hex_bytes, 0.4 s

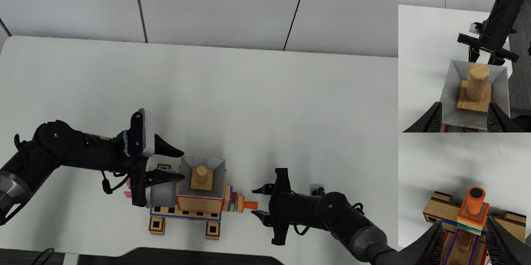R 130 851 207, -49 82 31, -5 32 -95, 37. L -42 681 233, 85 52 3, 3 0 -100, 39. Camera 943, 0 92 40, 100 0 0

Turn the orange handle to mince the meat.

7E86F063C92A8085F79F76F277E6029FF71375B989
